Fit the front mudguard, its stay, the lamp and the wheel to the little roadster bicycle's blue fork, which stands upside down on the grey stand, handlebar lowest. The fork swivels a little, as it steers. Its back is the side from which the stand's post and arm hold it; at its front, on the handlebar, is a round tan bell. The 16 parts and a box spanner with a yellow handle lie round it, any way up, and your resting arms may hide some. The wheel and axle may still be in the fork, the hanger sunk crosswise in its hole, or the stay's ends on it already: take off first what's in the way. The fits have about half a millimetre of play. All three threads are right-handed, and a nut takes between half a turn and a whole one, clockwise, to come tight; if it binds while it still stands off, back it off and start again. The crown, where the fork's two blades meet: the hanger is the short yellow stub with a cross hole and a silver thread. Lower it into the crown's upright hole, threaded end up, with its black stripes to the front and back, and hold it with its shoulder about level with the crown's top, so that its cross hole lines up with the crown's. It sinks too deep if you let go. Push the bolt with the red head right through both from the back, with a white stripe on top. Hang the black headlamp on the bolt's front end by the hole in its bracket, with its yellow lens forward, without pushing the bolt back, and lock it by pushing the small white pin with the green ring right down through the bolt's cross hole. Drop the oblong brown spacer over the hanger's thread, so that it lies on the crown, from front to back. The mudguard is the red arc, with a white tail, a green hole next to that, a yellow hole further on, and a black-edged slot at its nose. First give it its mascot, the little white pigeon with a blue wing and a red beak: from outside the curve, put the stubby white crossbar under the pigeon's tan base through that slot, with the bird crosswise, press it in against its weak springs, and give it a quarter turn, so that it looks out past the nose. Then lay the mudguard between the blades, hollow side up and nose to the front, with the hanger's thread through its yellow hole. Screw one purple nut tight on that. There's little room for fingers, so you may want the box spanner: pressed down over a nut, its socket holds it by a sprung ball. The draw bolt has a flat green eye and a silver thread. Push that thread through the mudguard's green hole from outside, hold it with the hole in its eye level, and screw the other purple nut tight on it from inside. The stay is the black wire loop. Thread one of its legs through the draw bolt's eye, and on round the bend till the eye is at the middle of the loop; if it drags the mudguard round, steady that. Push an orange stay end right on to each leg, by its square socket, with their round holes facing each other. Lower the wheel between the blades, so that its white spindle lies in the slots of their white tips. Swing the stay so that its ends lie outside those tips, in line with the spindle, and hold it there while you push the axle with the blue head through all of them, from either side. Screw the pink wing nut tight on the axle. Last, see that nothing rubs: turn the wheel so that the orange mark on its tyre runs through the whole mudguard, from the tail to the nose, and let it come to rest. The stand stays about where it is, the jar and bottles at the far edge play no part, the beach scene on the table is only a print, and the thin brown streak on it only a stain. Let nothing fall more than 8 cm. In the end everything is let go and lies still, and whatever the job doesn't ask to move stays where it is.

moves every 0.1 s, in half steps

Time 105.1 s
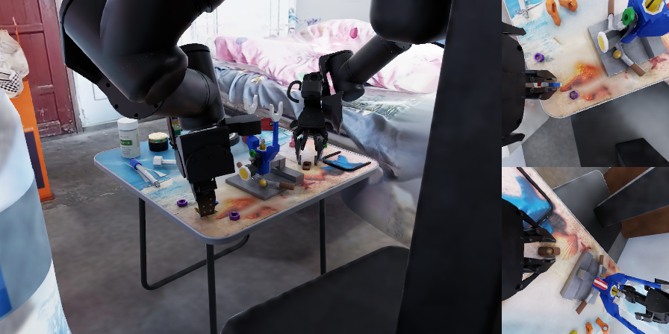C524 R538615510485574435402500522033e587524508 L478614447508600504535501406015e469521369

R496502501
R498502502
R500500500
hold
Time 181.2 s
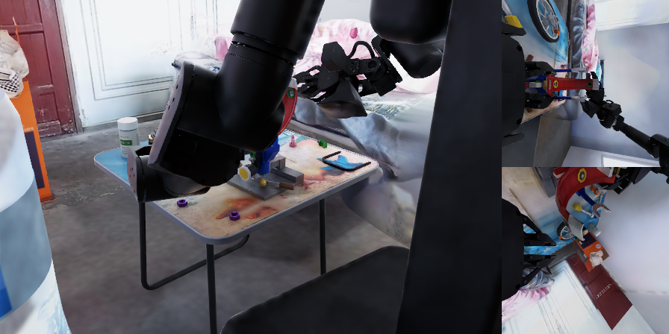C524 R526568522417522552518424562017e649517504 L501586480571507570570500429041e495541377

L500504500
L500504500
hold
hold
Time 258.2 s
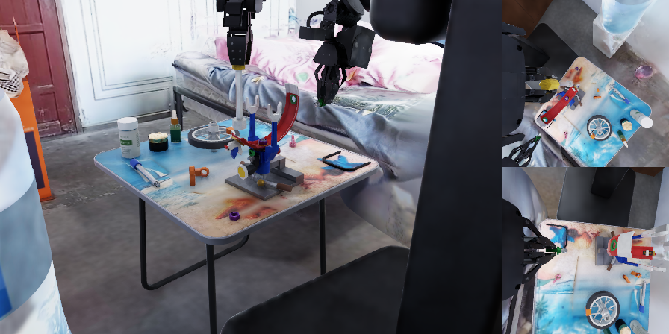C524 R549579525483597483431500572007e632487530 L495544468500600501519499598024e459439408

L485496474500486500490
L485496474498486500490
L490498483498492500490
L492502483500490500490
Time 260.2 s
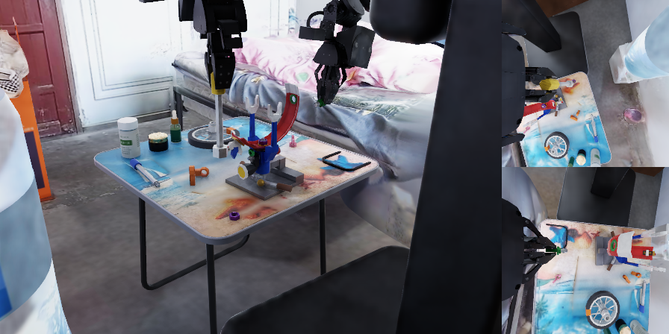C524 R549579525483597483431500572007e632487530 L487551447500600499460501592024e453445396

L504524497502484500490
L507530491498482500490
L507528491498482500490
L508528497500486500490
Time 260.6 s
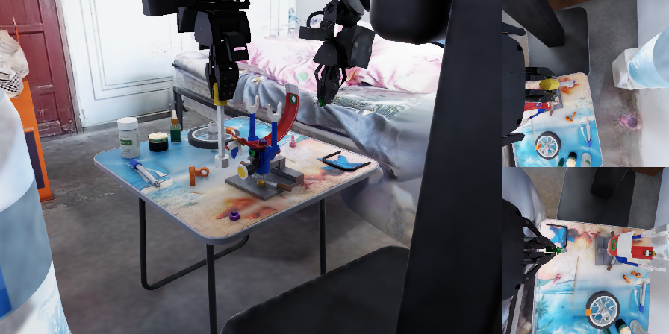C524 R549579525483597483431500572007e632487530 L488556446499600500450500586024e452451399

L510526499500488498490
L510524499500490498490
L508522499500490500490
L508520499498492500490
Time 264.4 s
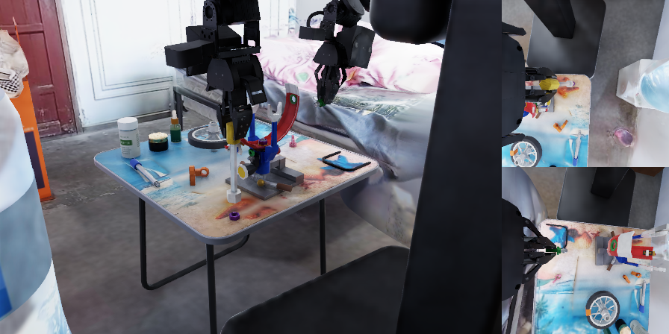C524 R549579525483597483431500572007e632487530 L493575446500600500432500573024e452466409

L500514500
L500512502
L500512500
L500510500
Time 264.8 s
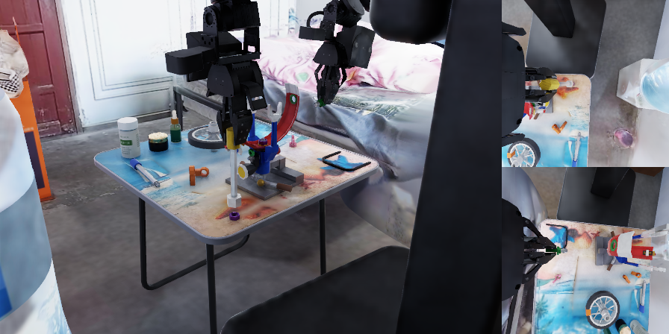C524 R549579525483597483431500572007e632487530 L493577446500600500432500573024e452467410

L500510500
L500508502
L500508500
L498508500
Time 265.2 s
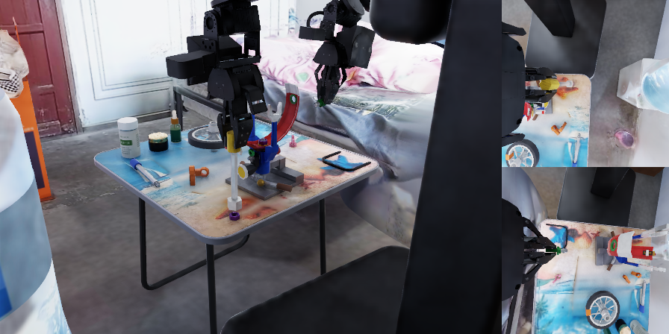C524 R549579525483597483431500572007e632487530 L494579446500600500432500573024e452468410

L498508500
L500508500
L500508500
L500508500
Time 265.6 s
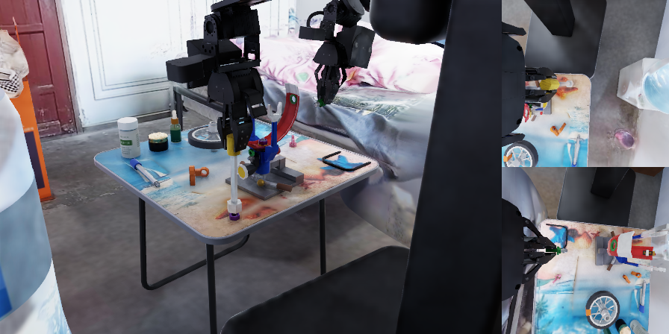C524 R549579525483597483431500572007e632487530 L493580446500600499432500573024e452469411

L500508500
L500508500
L498508500
L498504500
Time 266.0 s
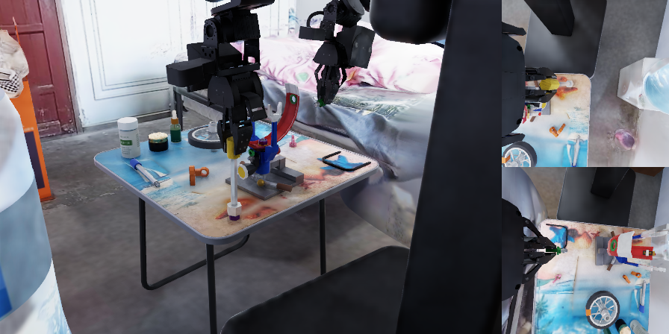C524 R549579525483597483431500572007e632487530 L493582446500600500432500573024e452470411

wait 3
L500502502
L502504502
L502506502
L500506500
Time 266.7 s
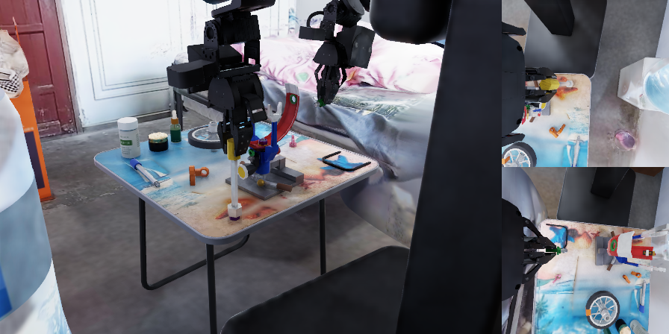C524 R549579525483597483431500572007e632487530 L494582446500600499432500573024e452471411

L498506500
L500506500
L500506500
L500508500
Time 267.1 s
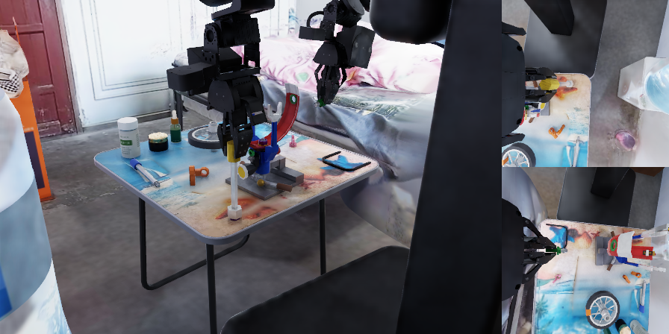C524 R549579525483597483431500572007e632487530 L494583446500600500432500573024e452472411

L500506500
L500506500
L500504500
L500504500
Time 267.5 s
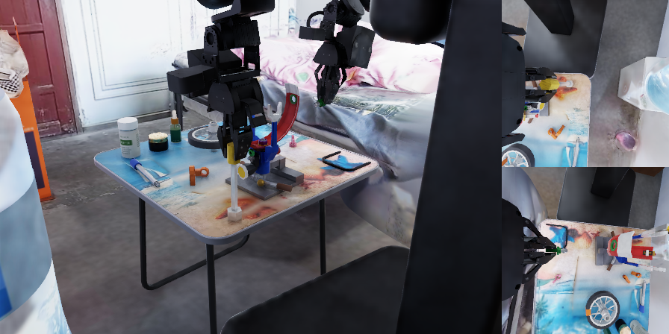C524 R549579525483597483431500572007e632487530 L493584446500600499432500573024e452472412

hold
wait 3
R498500498 L500490500
R499498496 L500478500
R497498496 L500468502
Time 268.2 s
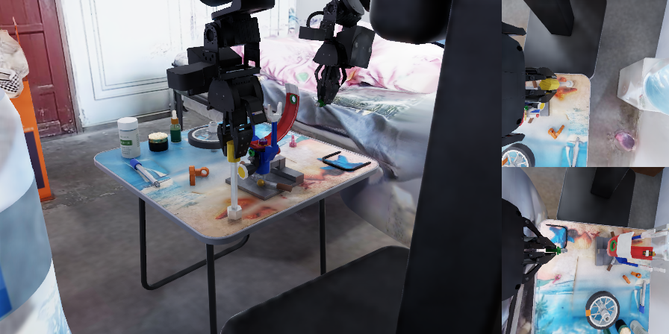C524 R549579524483597483431501572007e632487530 L494583446500600499432501573024e452471411

R496498497 L499466504
R496498497 L500466502500500498490
R496498497 L500466502
R494496497 L500466502500498498490
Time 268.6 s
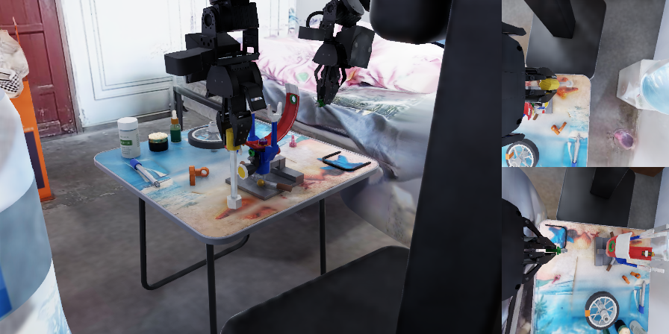C524 R548579524483597483431501572007e632487530 L493576446501600499431501573024e452467409

R496496497 L502468502
R496496497 L502470502501498496490
R496498497500502500494 L502468502499498496490
R494498499 L499466504499496496490e501470490
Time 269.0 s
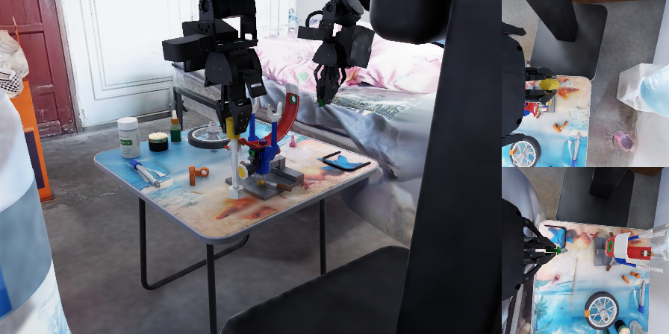C524 R548579523483597483432501573007e631487530 L494571446503600498430504571024e451463407

R494496497 L499466504501496496490
R496496497 L498468502501496496490
R496498497 L500468500499496496490
R496498499 L499466504499496496490
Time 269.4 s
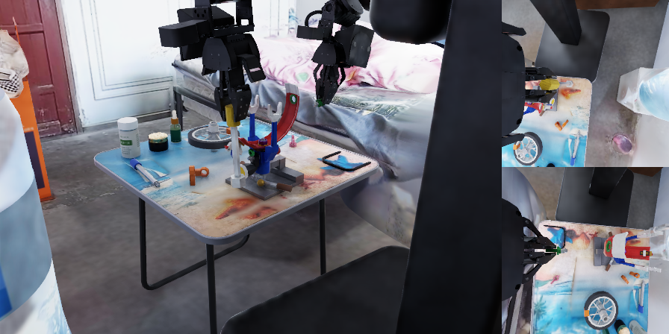C524 R548579523483597483432501573007e631487530 L494566446506600497428506569024e451459405

R496496497 L499468506497492492490
R495496495 L499468508496488487490
R493496495500502500494 L497468510496486485490
R494496497 L497474510497490490490
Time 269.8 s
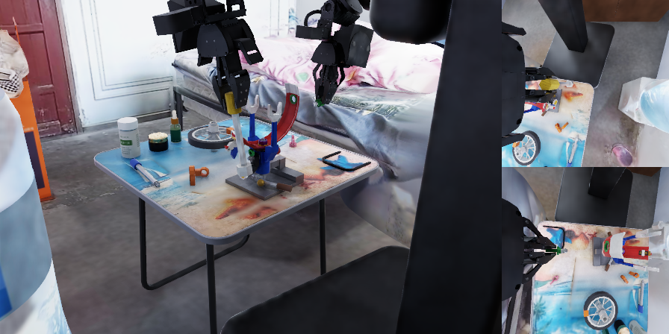C524 R547578522484597483432501574007e630487530 L494559447516599494424516563024e451457401

R495494495 L494480511496484485490
R493494493 L496480514493478477490
R489494492500502502494 L493486519491474475490
R489494492 L493492521491476475490
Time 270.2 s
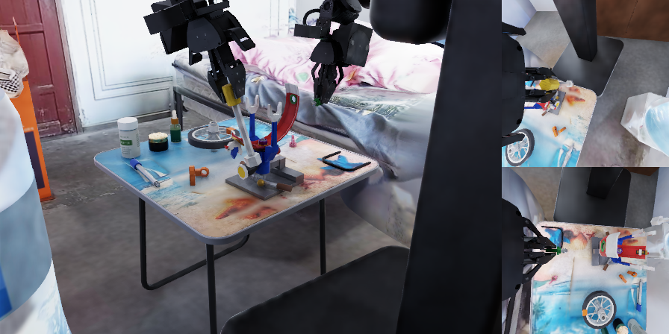C524 R546578521483597483433501574007e629487530 L494556449532594492420532550024e450458398

R493494491 L496496518492476473490
R493496489 L494498517491474475490
R493496491500502500494 L494500517491474475490
R491496491 L494500515489474474490
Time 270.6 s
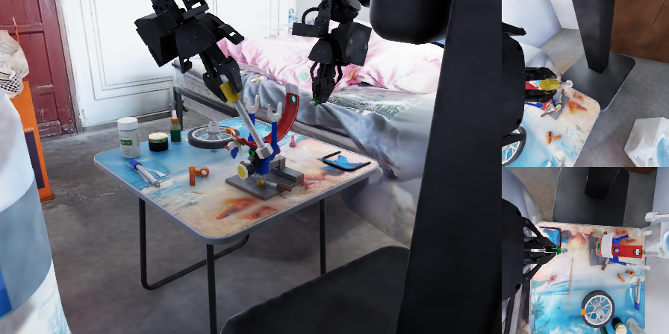C524 R545577519483597483434501575007e628488530 L493555452551586493420550534024e449461397

R491494491 L494500515489474474490e500510502
R491494491 L494498515490474472490
R493496491500502500494 L492500515489476474490
R493496491 L494500515491476475490
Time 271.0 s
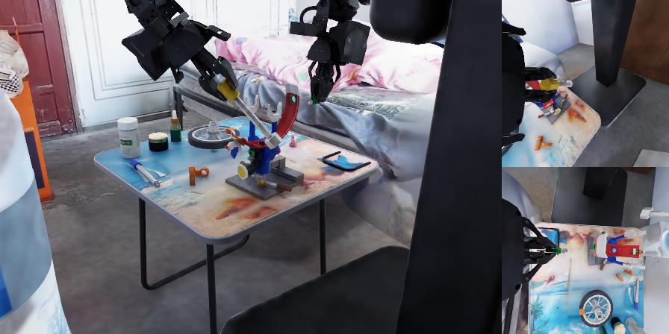C524 R543576517483597483434501576007e627488531 L492555455567574497427566516024e449464397

R493494489 L496500516492474473490
R491494491 L494500515490474472490
R491496491500502502494 L492500515489474474490
R491496491 L494498517489476474490
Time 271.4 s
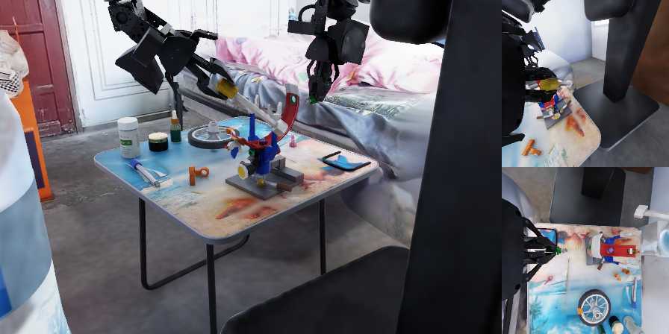C524 R542575516482597484435501576007e626488531 L492554459580560506440580499024e449469398

R493496489 L494500515490476472490
R493494491500502500494 L494500515489474474490
R493494491 L494500513489474474490
R493496491 L494498515490476472490
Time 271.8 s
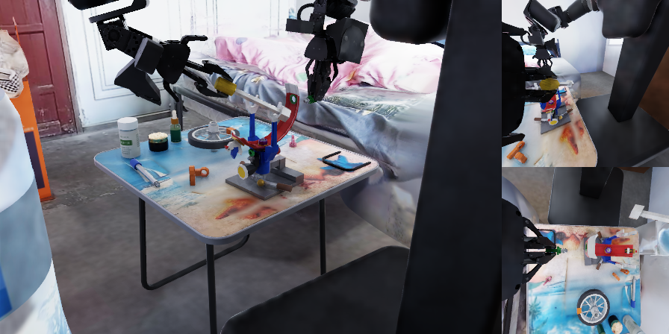C524 R541574514482597484436501577007e625489531 L491554461587547516455588486024e449473399

R493496489 L494500515490476472490
R493496491 L494502515489476474490
R491494491500502500494 L494500515489476474490
R491496491 L494500515490474472490
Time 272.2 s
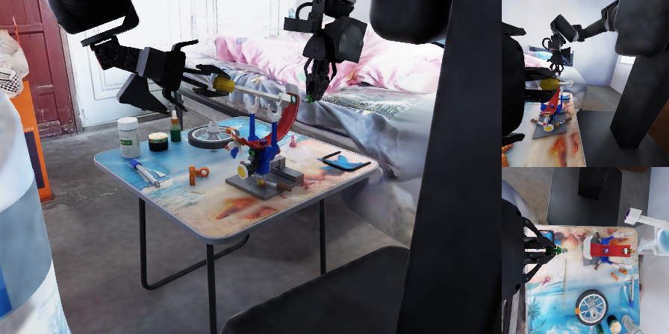C524 R540573512482597484437501577007e623490531 L490554465591529530479594472024e450480401

R491496489 L494500515490474472490
R493496489500502500494 L494502513489476474490e507522511
R493494491 L494504515489476474490e506524513
R493494491 L492510513489476474490
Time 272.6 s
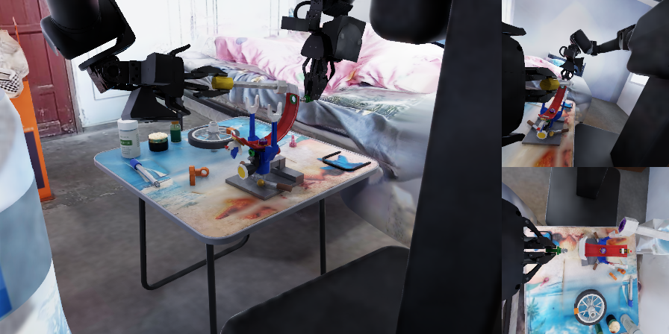C524 R538573511482597484438501578007e622490531 L489553468589516542500594465024e451484403

R493496491 L492520511489478474490
R493496491500502502494 L494526511491480477490
R495498493 L497522508494484483490
R497498496 L498522502495490489490
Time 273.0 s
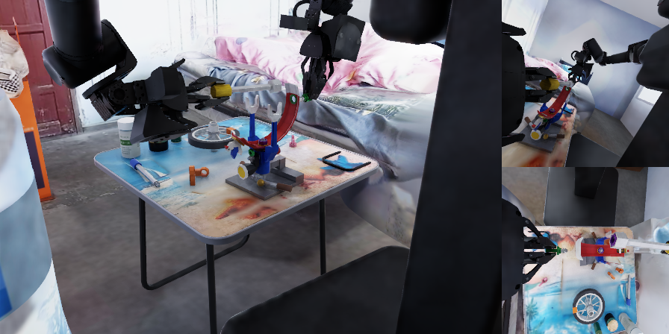C524 R537572509481597484438501579007e621491531 L488558470584505554521590461024e453493404

R499498496 L498524502497494492490
R497498496 L500528502497494494490
R497498496 L500530502497494496490
R499498496 L498528502499494494490
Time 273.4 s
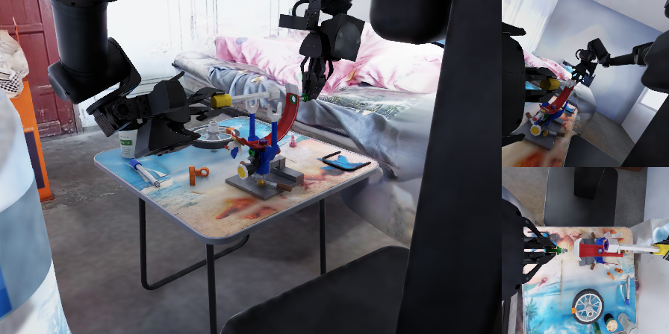C524 R537572509481597484438501579007e620491531 L487564471582502557526588460024e456498407

R498498498 L498526502499494494490
L500524502497496496490
R498500498 L505516507
R498500498 L509510509500498498490
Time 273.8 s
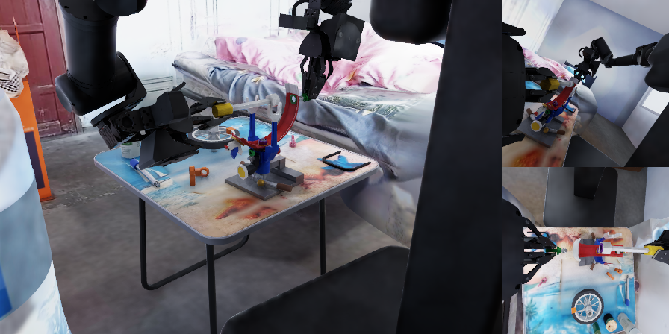C524 R537572508481597484438501579007e620491531 L488568471581501559529587459024e459502409

R497498496 L511506510
R496498497500502500494 L511506510
R498498498 L511504512500498498490
R498500498 L509502511
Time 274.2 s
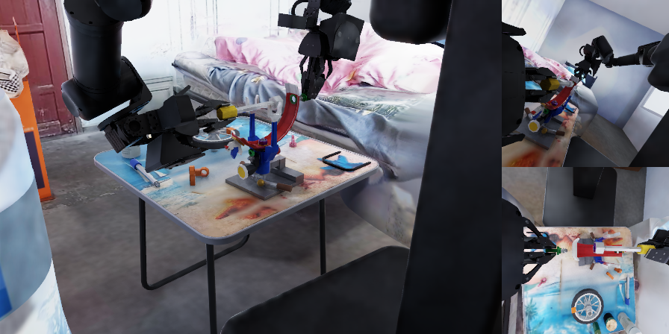C524 R536571508481597484439501579007e619492531 L490570473580500560530586459024e460504410

L507502509
R498500498 L505502509
R498498498 L505502509
L503498508500498498490
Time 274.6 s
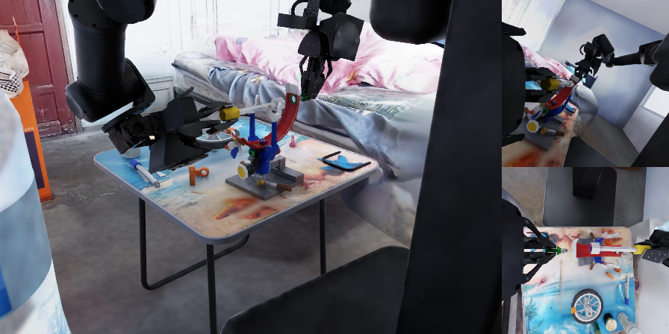C524 R536571508481597484439501579007e619492531 L491571474580500560530586459024e460505411

L505498507e503508494
L505498507e501508492
L505496509
R498500498 L505494509
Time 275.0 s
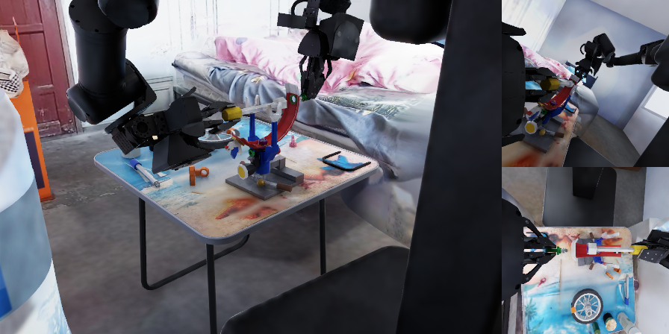C524 R536571508481597484439501579007e619492531 L493571475580500560531586459024e461506410

L505494507
L505494507
R500500498 L505496509
L507496509
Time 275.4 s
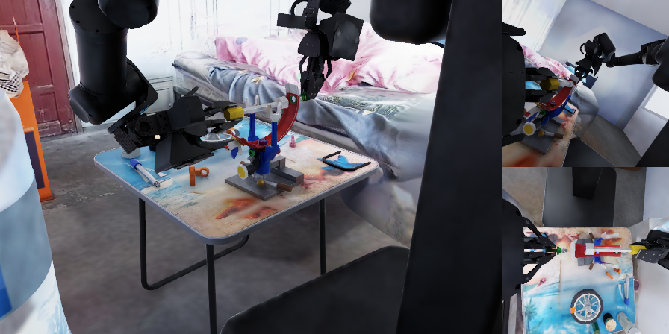C524 R536571507481597484439501579007e619492531 L494571475580500560531586459024e461506410

L507496509
R498498500 L505494507
L503494504
L502494502
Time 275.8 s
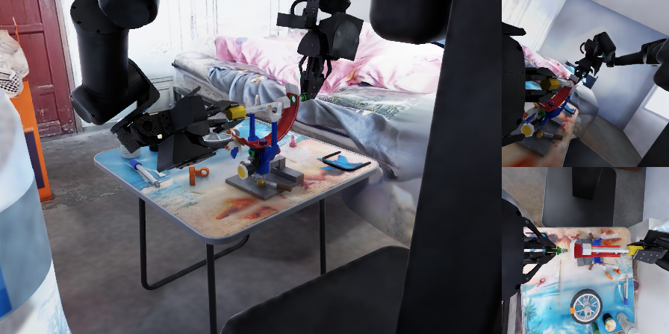C524 R536571507481597484439501579007e618492531 L495571476580500560531586459024e461506410

L499496504
L499496504
L499496504
L500496502
L500496502
L500496502
L500496502
L500496502
L500496502
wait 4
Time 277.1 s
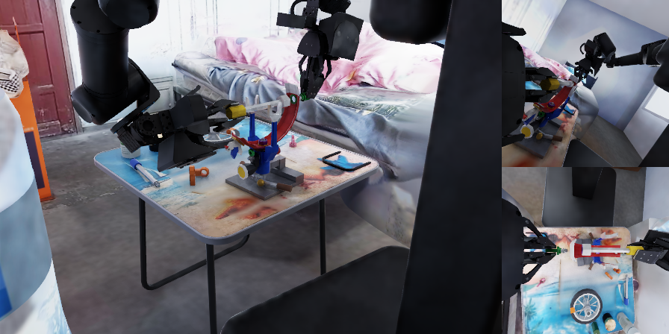C524 R535571507481597484439501579007e618492531 L495570477580500561531586460024e461506410

R498502498
R497502496
R497502496
R497502496
hold
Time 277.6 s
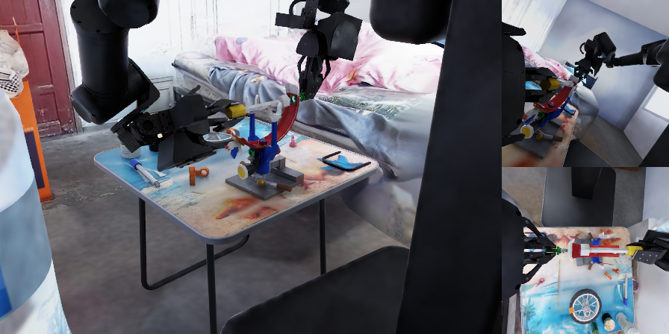C524 R535571506481597484439501579007e617492531 L495570477580500561531586460024e461506410

hold
R500502498
R498500498
hold
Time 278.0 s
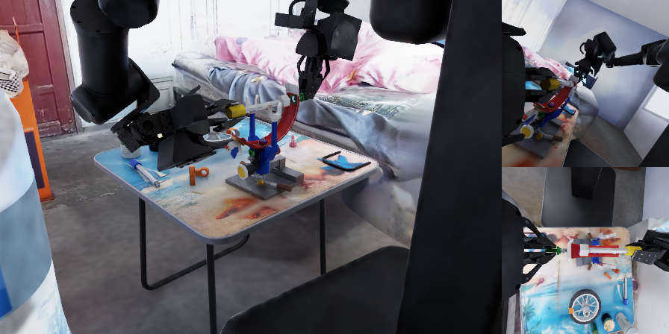C524 R534571506481597484439501579007e617493531 L495570477580500561531586460024e461506410

R498502502
hold
R500504500e494492503
R501502496e494490503
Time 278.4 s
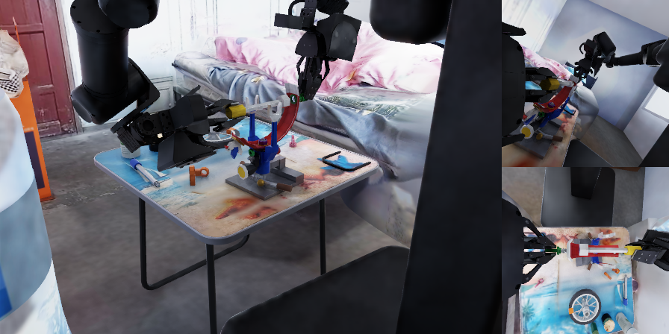C524 R534571506481597484439501579007e617492531 L495570477580500561531586460024e461506410

R500500498
hold
R500500498
hold
R500498498
R498498498
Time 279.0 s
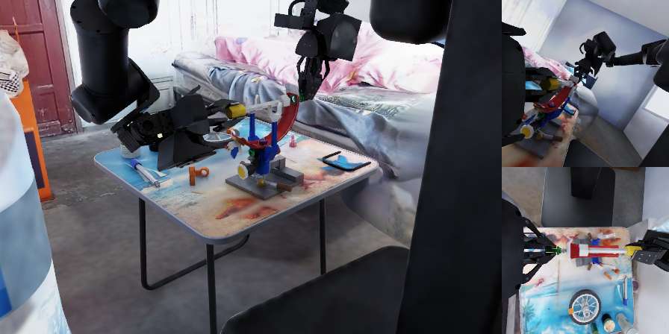C524 R534571506481597484439501579007e616491532 L495570477580500561531586460024e461506410

R496500499
R496500499
R496500499
R494500497
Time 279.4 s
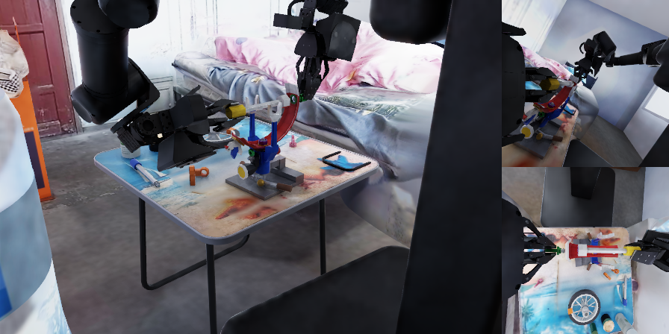C524 R534571505481597484439501579007e616492532 L495570477580500561531586460024e461506410

R494500497
R496500497e492492503
Re494492503
hold
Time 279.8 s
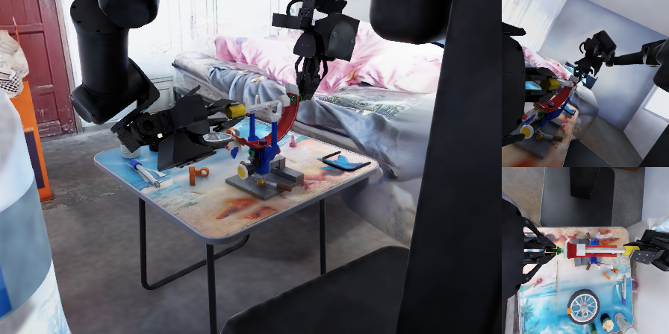C524 R533571505481597484439501579007e615491532 L495570477580500561531586460024e461506410

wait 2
R498500498
R497500496
R495500495
R495500495
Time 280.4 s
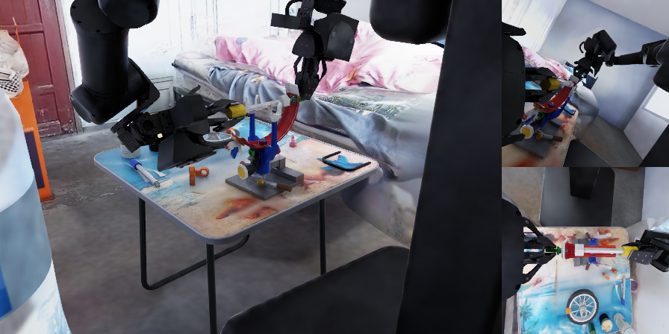C524 R532571504481597484439501579007e614491532 L495570477580500561531586460024e461506410

R495502495
R495502495
R495500495
R495500495
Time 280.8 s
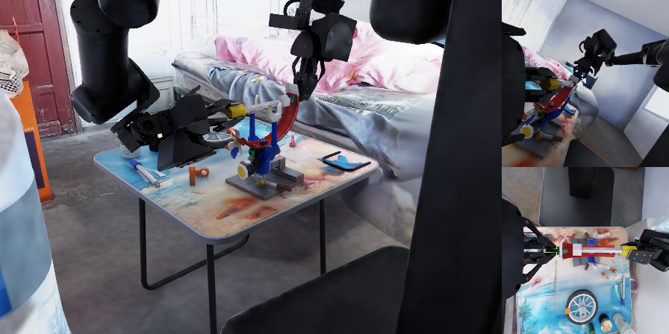C524 R531571504481597485439501579007e612491532 L495570477580500561531586460024e461506410

R500500500
R500500500
R502500500
hold
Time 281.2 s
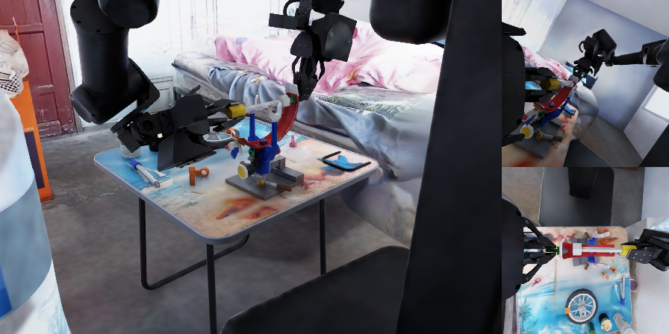C524 R531571504481597485439501579007e612491532 L495570477580500561531586460024e461506410

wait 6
R500500498
R500498498
R500498498
hold
R500496500
R498498500
R496500501
Re492490503
R498502500e492488503
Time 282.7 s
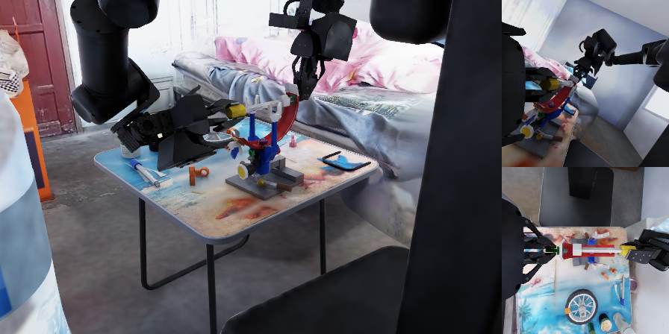C524 R531571504481597484439501579007e612491532 L495570477580500561531586460024e461506410

hold
R500500498
hold
R498500498
